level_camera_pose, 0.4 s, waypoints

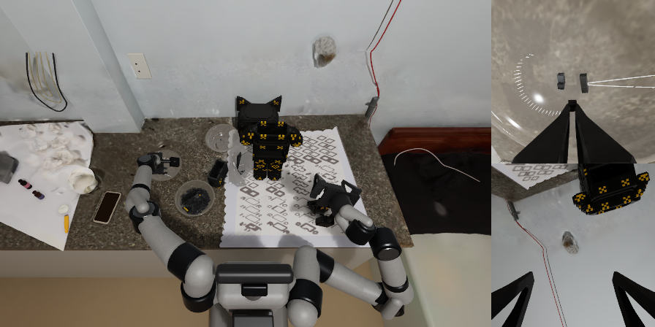R 259 715 399, -1 36 93, -96 -27 9, 89. L -419 1102 676, -10 97 24, 9 25 -97, 6. Camera 1140, 0 84 54, 100 0 0
R565679350499536593404473509089 L395775419490597524509525403006

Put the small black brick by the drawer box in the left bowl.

R565679350499536593404473509090 L395779420489596525509526404019
